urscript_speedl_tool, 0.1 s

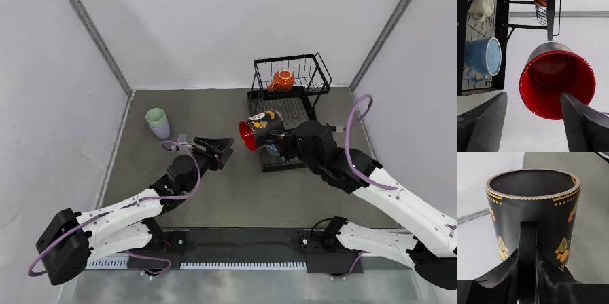R 118 564 374, -25 51 82, 17 86 -48, 13. L -23 623 375, 51 11 86, 10 -99 7, 55. Camera 859, -3 87 49, 100 3 0

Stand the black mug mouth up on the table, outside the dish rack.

speedl(in_tool([0.000, 0.000, 0.000, 0.00, 0.00, 0.00]), a=5) # right
rq_move(255) # right
speedl(in_tool([-0.068, 0.000, 0.072, -0.13, -0.03, -0.03]), a=5) # left
rq_move(86) # left
